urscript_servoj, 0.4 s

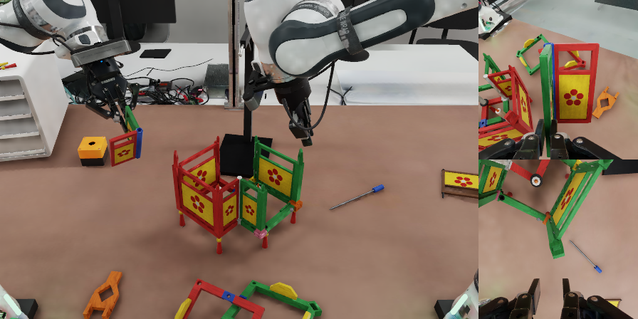R joints 84 -1 -28 -118 -14 101 -15, 308 -167 296, 6 -35 -94, 97 -21 14, 26. L joints -42 -10 19 -130 -33 97 136, 312 250 320, -53 -43 -73, -56 83 -8, 7. Camera -502 0 817, 81 -1 -59, 0 -100 1
servoj([1.4722, -0.0240, -0.4851, -2.0627, -0.2419, 1.7712, -0.2567]) # right
rq_move(176) # right
servoj([-0.7290, -0.1751, 0.3264, -2.2609, -0.5689, 1.7014, 2.3814]) # left
rq_move(235) # left

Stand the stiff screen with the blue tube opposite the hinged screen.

servoj([1.5337, 0.0102, -0.4223, -1.9796, -0.3034, 1.7274, -0.3774]) # right
rq_move(178) # right
rq_move(254) # left
